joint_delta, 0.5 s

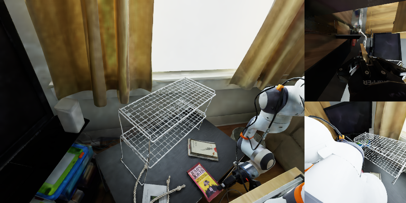R joints -35 90 -11 -95 55 101 -102, 211 -57 31, -2 95 -30, -1 30 95, 17. Camera 47 461 868, 72 -32 -62, -36 -93 7

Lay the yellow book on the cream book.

R494421497421472477497483
